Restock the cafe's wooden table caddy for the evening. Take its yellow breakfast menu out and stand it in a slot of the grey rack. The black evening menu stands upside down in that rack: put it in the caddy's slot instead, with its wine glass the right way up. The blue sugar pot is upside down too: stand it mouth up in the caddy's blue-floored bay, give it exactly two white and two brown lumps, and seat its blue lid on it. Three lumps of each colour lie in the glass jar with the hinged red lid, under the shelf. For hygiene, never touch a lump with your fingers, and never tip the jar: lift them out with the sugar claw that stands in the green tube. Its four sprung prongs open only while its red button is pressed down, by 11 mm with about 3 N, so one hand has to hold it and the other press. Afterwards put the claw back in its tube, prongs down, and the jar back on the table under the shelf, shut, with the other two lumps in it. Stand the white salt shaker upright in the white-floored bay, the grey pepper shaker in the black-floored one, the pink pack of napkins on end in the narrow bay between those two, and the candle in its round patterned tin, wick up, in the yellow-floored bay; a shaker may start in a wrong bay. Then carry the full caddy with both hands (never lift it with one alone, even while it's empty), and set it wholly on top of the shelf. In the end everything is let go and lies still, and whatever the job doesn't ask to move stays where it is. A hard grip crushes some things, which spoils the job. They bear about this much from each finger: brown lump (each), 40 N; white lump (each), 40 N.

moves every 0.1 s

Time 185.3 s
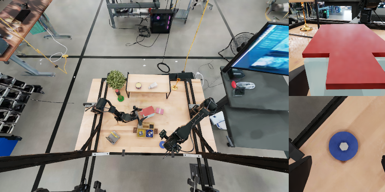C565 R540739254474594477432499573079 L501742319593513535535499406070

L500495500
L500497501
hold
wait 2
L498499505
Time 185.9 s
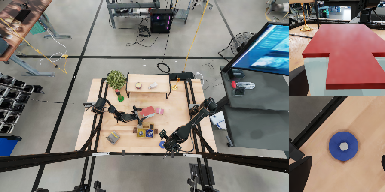C565 R540739254474594477432499573079 L501741319593514535535499406070

L495499510500498500490
L493500513500497500490
L494501513500496500490
L494501514500495500490
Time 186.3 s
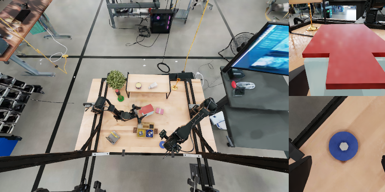C565 R540739254474594477432499573079 L499741323592514537538499407070

L495500514500493500490
L495501514500492500490
L496500515499491500490
L497500515499490500490
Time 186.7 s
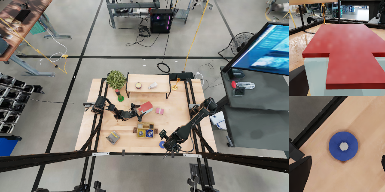C565 R540739254474594477432499573079 L497741329586514548549500413070

L498500515499489500490
L499500515500489500490
L500501515500489500490
L500501515500489500490
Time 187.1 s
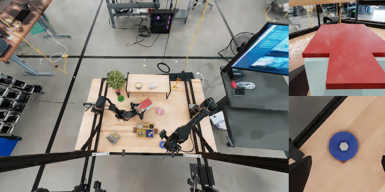C565 R540739254474594477432499573079 L497741334579514559560500420070

L501500515499489500490
L501500515499489500490
L501500515500489500490
L502500515500489500490
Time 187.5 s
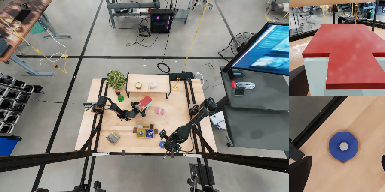C565 R540739254474594477432499573079 L498741341568514572572499431070

L502500515500490500490
L503500515500490500490
L503501514500491500490
L503500515499491500490
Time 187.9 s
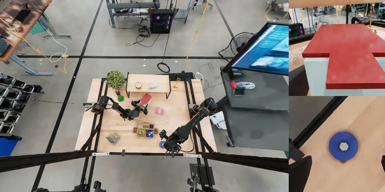C565 R540739254474594477432499573079 L499742346558514580581500441070

L503500515499492500490
L504499514500492499490
L503499513500492500490
L503499514500493500490
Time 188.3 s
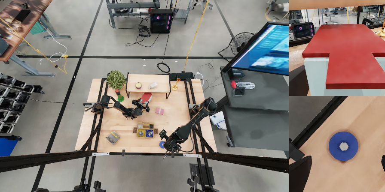C565 R540739254474594477432499573079 L500741352550514586587499450070

L503501515500494500490
L504500514500494499490
L504500514500494500490
L504500514500495501490
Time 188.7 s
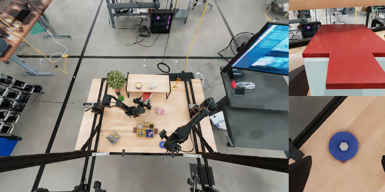C565 R540739254474594477432499573079 L502742356544514589590499456070

L504500514500495500490
L504500513500496500490
L504500512500497500490
L503499508
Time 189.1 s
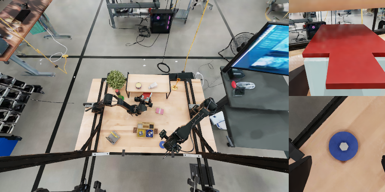C565 R540739254474594477432499573079 L504742362538514591592499461070

L502500508500498500490
L502500508
L504500508500498500490
L502500506
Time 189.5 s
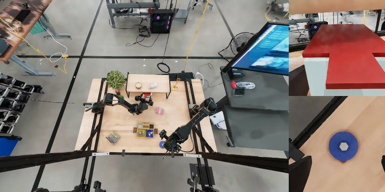C565 R540739254474594477432499573079 L505742365536514592593499463070

L502499504
L501500505
L502500506
L502500506
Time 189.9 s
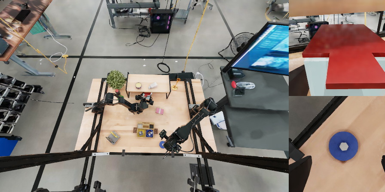C565 R540739254474594477432499573079 L505742367536514592593499464070

L502499505
L502500504500499500490
L502500504
L501500505
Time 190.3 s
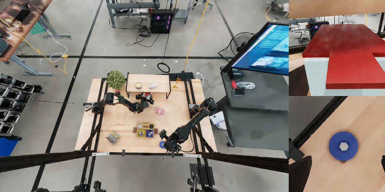C565 R540739254474594477432499573079 L506742369536514592593499464070

L501500505
L502500505
L501500504500499500490
L501501502
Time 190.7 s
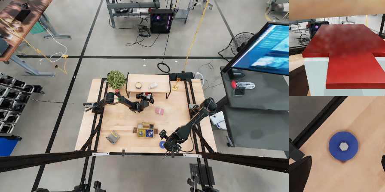C565 R540739254474594477432499573079 L507742370535514593594499465070

L501503501
L500505501
L500505501
L500504501
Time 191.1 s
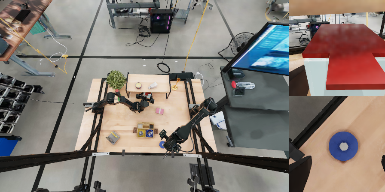C565 R540739254474594477432499573079 L507742371535514593594498465070

L500503500
L499503500
L499503500
L499503500
L499503500
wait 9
L500501500500500500514
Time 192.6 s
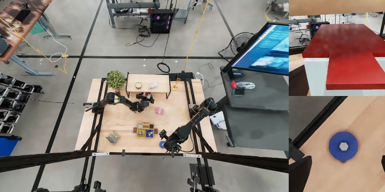C565 R540739254474594477432499573079 L507742371535513593594498465071

L500502500500500501510
L500502500500500501508
L500497500
L501497500
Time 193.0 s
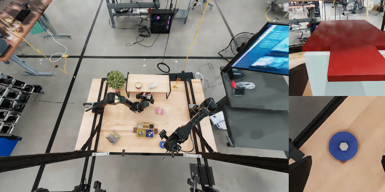C565 R540739254474594477432499573079 L507744371535514593594499465079

hold
hold
L498499495
L496498490
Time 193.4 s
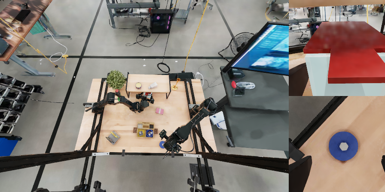C565 R540739254474594477432499573079 L506743370535514593594499465079

L495499486
L495499486
L495499487
L495498487
